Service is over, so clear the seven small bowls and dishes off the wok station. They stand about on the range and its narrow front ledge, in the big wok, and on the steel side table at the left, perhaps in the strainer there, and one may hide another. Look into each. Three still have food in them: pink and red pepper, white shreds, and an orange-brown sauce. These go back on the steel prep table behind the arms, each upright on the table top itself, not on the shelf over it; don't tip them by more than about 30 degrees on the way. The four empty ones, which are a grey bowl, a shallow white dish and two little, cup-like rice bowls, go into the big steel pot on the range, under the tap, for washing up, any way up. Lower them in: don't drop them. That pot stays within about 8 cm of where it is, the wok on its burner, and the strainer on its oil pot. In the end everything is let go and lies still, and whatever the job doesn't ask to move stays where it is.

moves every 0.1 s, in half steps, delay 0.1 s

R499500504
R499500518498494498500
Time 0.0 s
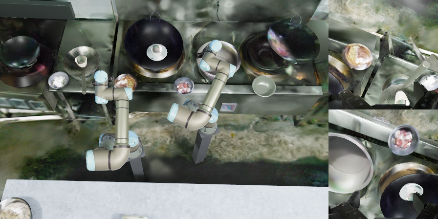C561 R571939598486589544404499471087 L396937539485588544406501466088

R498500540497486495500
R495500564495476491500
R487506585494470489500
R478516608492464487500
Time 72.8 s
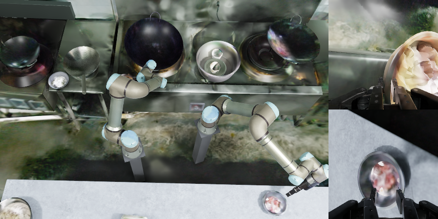C561 R709999366447580472570560539036 L442999601455589503411456489016

hold
L500500502500500500484
L500500502500500500484
L500500500500500500485
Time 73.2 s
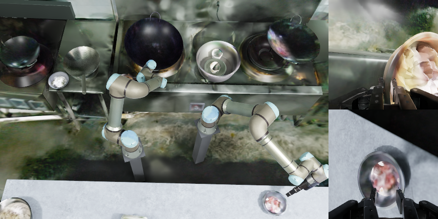C561 R709999366447580472570560539036 L442999601455589502411456490013

L500498500500500500489
L500480500500500500489
L500460500500500500489
L474424496494504501490
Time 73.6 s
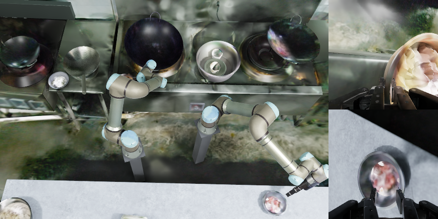C561 R709999366447580472570560539036 L442999601455589502411455490012

L451404493486508500490
L423392489488508500490
L417396488494504499490
L411398487500494500490
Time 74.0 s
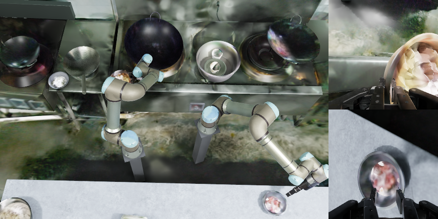C561 R709999366447580472570560539036 L432999599455589498411455496012

L411398487500488500490
L411398487502482500490
L409398487502482500490
L409398487502482500490
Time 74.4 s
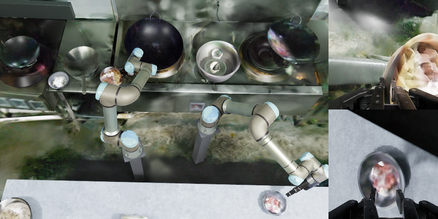C561 R709999366447580472570560539036 L417999597455589494411455489012

L411398487502482500490
L411398485500482500490
L411398487500482500490
L409398485500482500490
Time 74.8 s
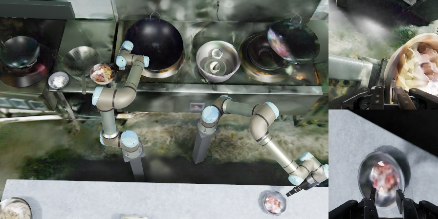C561 R709999366447580472570560539036 L400983594456589489413455479012

L411398485502482500490
L411398485502482500490
L411398485502482500490
L409402485500482500490
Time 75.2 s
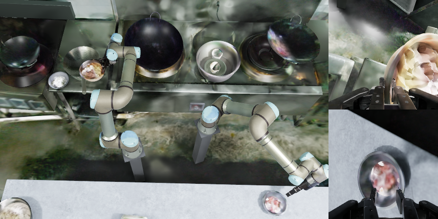C561 R709999366447580472570560539036 L385965591458589484416455469012

L409402485500482500490
L443438492500488500490
L476472496
hold
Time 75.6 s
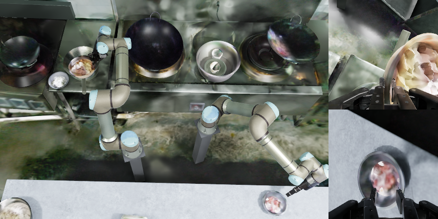C561 R709999366447580472570560539036 L371951589459589481419455461012

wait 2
L492504497
L470514487500494500490
L431528472500486500490
L394542452500476500490
L363558429500470500490
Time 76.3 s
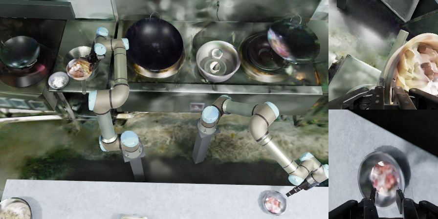C561 R709999366447580472570560539036 L364954586461589478422455457012

L337570401500462500490
L317582372500456500490
L305592340500452500490
L306600308500448500490
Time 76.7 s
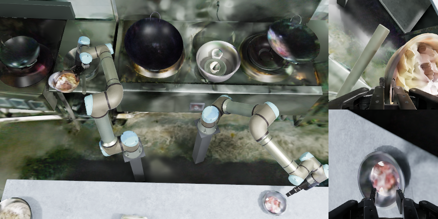C561 R709999366447580472570560539036 L335967568467589470434455440012

L311606272500444500490
L382568343500464500490
L392572324500462500490
L398582289500458502490
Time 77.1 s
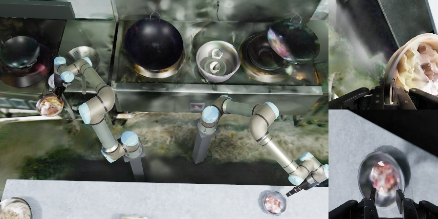C561 R709999366447580472570560539036 L306982534477589462454455423012

L410574303500460500490
L431572294500460500490
L444580265502456500490
L453574283500460500490
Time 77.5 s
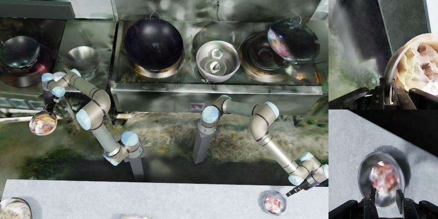C561 R709999366447580472570560539036 L291996499487589457474455414011

L479570287500462500490
L498574267500458500490
L501568286500460500490
L521564301500462500490
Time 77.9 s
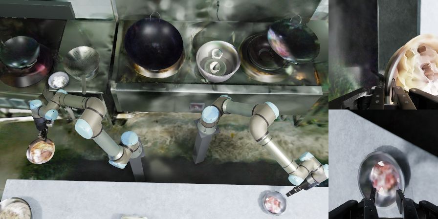C561 R709999366447580472570560539036 L287999455499589455499455411011

L541566292500460502490
L542560310500466500490
L553554332500470500490
L565554336500468500490
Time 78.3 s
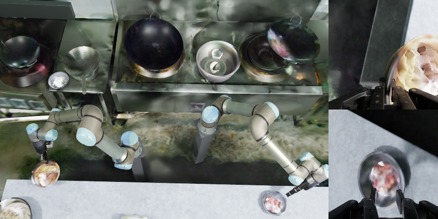C561 R709999366447580472570560539036 L292999422508589456518455412011

L596570286500458500490
L594558326500464500490
L585546363500472500490
L567532403500478500490
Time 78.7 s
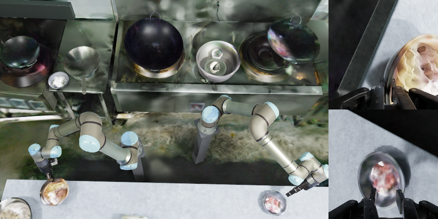C561 R709999366447580472570560539036 L307999390518590459537455418011

L543520442500486500490
L520508475500494500490
L505504495
hold
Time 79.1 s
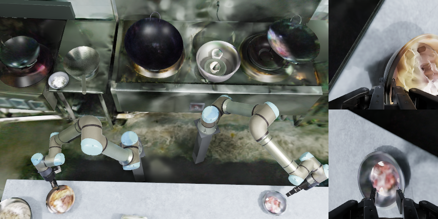C561 R709999366447580472570560539036 L315999380521590461543455422011

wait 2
L500502500
L500504500
L500506500
L500506500
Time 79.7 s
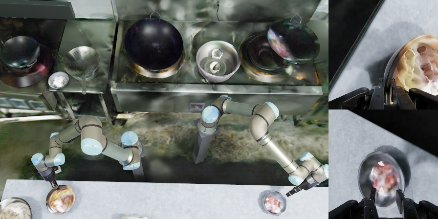C561 R709999366447580472570560539036 L315999380521590461543456422011

L500506500
L500504500
L502506500
L502506500
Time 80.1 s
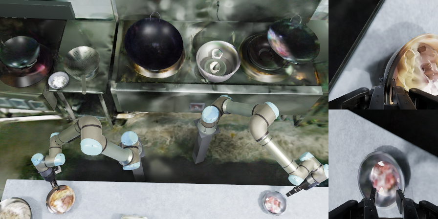C561 R709999366447580472570560539036 L314999380521590461543456422011

L502508500
L502508500
L500500500
L500500500
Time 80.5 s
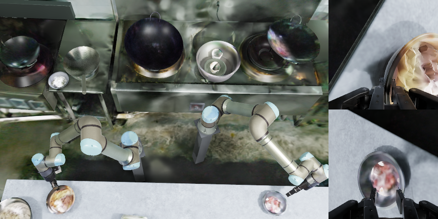C561 R709999366447580472570560539036 L314999380520590461543456422011

hold
hold
hold
hold
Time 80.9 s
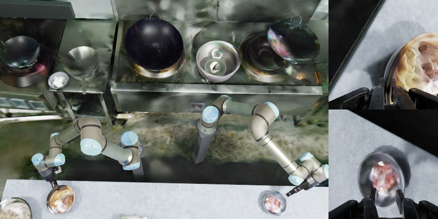C561 R709999366447580472570560539036 L315999380521590461543455422011

L498500500500500502525
L500498500500500502525
L500496502500500500525
L502494502500500500514
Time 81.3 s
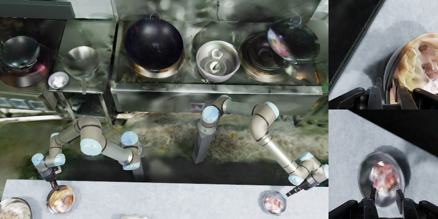C561 R709999366447580472570560539036 L314999380520590461543456422028

L495478509
L491462517
L491434517500498500500
L492416513500496500500
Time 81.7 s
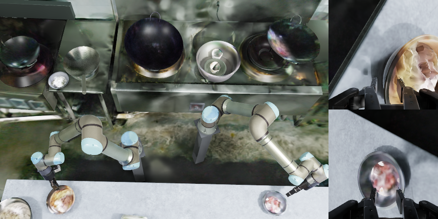C561 R709999366447580472570560539036 L314999382521590461543455422036

L482412526500500500500
L471418544500506502500
L476452537500508502500
L487476516
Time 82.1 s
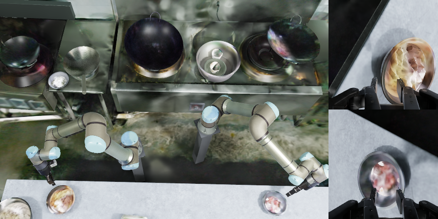C561 R709999366447580472570560539036 L310999387520589460542455421036

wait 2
L488502514502502500500
L451510559509506505500
L398522628523512509500
L351534704534518515500
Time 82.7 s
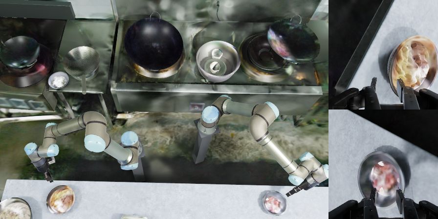C561 R709999366447580472570560539036 L304999394517591463541459418036

L326538774544526517500
L384526697530518513500
L388524736535522511500
L389522799543528510500
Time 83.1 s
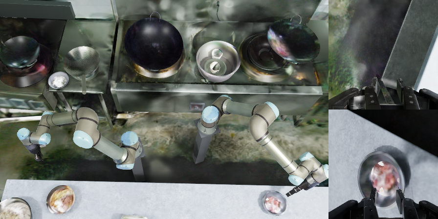C561 R709999366447580472570560539036 L279999433505598482532482407036

L401518771539526510500
L431514789542528506500
L453508831546534505500
L460506799540530504500
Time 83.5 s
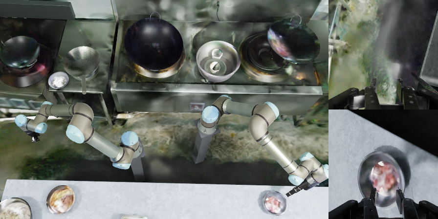C561 R709999366447580472570560539036 L263999484499600507516508402036

L496500788538530502500
L523494799541532498500
L523494768536530499500
L541494726533528497500
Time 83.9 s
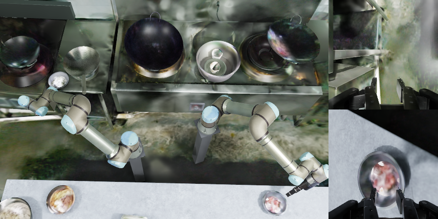C561 R709999366447580472570560539036 L262999541502594534496534406036

L554490706529526496500
L568484740533530495500
L551492647521518497500
L523498564510508499500
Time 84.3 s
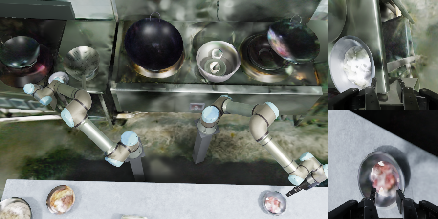C561 R709999366447580472570560539036 L271999579511586549482551416036

L508502517
L502504500
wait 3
L508528515
L518572541
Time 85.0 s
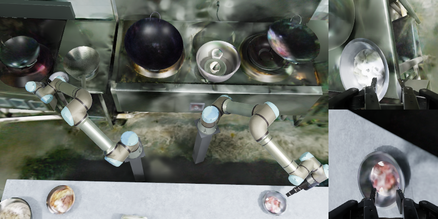C561 R709999366447580472570560539036 L273999584512585552480553418036

L525592552
L517562535
L506520511
hold
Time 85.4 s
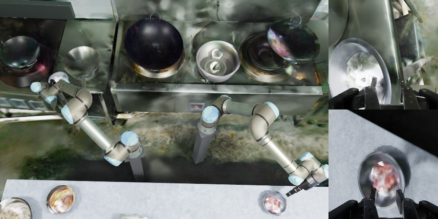C561 R709999366447580472570560539036 L276999591512585552480553418036

hold
hold
L500498500500500502464
L500498500500500502464
L500498500500500502466
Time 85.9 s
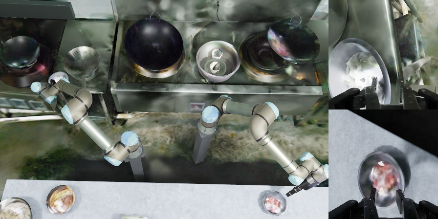C561 R709999366447580472570560539036 L276999590512585551480553417027

L498494502500500500481
L500496500500500500490
L500496500500500500490
L500480500502500500490
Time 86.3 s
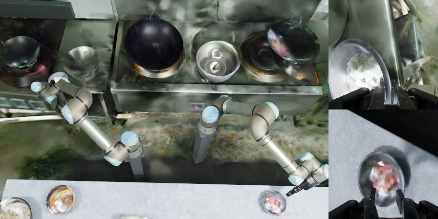C561 R709999366447580472570560539036 L276999590512585551480553417011

L500460500
L500422502508500497490
L498396502515500494490
L498422502513500496490
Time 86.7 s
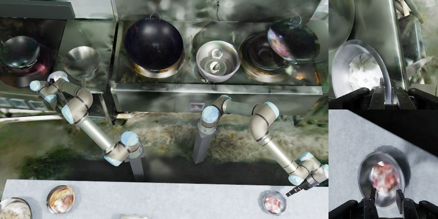C561 R709999366447580472570560539036 L276999591513584553481555419010

L498462500506500499490
hold
hold
hold
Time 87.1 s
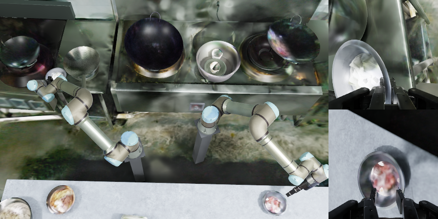C561 R709999366447580472570560539036 L276999591514581557481558421010

hold
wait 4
L494500489
L475500452498498502490
L447500395495496503490
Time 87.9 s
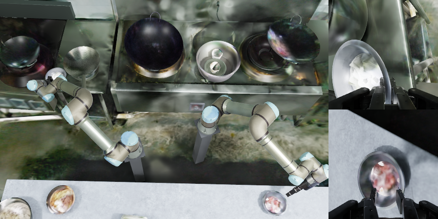C561 R709999366447580472570560539036 L276999590514581557481559421010

L422500333493494505490
L408498276491492505490
L409496224487492506490
L442496305492494503490
